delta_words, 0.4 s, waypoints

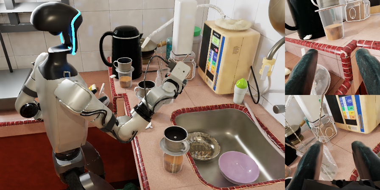R 143 437 833, 43 12 90, 82 37 -44, 36. L -203 604 973, 63 -5 77, 76 21 -61, 50. Camera 738, 0 53 85, 100 0 0

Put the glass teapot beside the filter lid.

R up 5 near 1 tipaway 1 close 1 L left 48 down 37 near 1 tipnear 9 ccw 9 tipright 3 close 1
